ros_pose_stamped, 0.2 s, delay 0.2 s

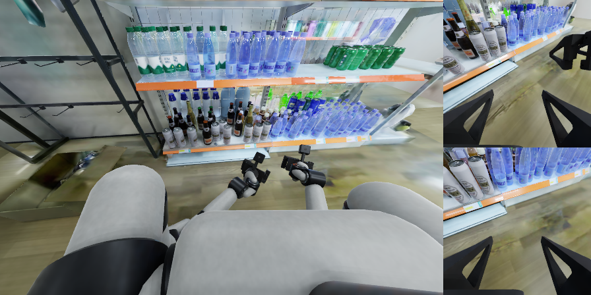R 483 -337 162, 76 -29 -58, -36 -93 1, 89. L 458 -135 163, 73 -54 -41, -59 -80 0, 89. Base. Camera 65 62 709, 70 0 -71, -1 -100 0
right_pose: {position: {x: 0.4832, y: -0.3366, z: 0.1619}, orientation: {x: 0.874, y: -0.159, z: 0.450, w: 0.087}}
right_gripper: {position: 0.0890}
left_pose: {position: {x: 0.4576, y: -0.1350, z: 0.1633}, orientation: {x: 0.797, y: -0.263, z: 0.517, w: 0.169}}
left_gripper: {position: 0.0893}
base: {forward: 0.0000, left: 0.0000, turn_left: 0.000}

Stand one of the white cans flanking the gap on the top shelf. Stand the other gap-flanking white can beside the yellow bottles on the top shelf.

right_pose: {position: {x: 0.4832, y: -0.3365, z: 0.1619}, orientation: {x: 0.874, y: -0.159, z: 0.450, w: 0.087}}
right_gripper: {position: 0.0889}
left_pose: {position: {x: 0.4575, y: -0.1351, z: 0.1632}, orientation: {x: 0.797, y: -0.263, z: 0.516, w: 0.170}}
base: {forward: 0.0157, left: 0.0128, turn_left: 0.000}
